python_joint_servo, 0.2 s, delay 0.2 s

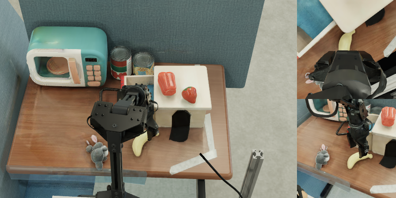R joints -5 5 35 -2 49 28, 260 -29 59, 0 -3 -100, -54 -84 3, 46. Camera -504 -103 1129, 63 5 -77, 8 -100 0
arm.servo_j([-0.093, 0.095, 0.611, -0.040, 0.859, 0.492])
arm.gripper.move(0.046)

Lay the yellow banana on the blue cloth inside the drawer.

arm.servo_j([-0.095, 0.122, 0.631, -0.043, 0.811, 0.493])
arm.gripper.move(0.047)
